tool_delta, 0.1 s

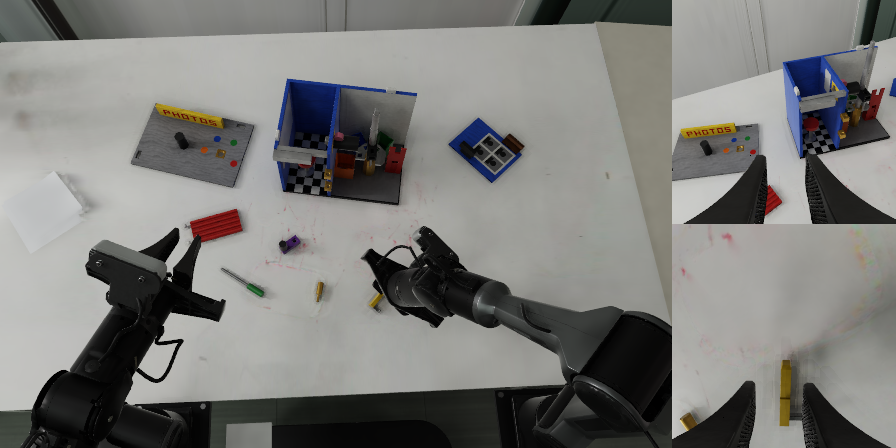R 97 916 219, -23 95 20, 72 31 -63, 27. L -185 643 211, 27 38 88, 94 8 -32, 22. Camera 957, 1 94 35, 100 -1 0

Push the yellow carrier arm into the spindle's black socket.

R500503513500500500499 L500500500500500500499
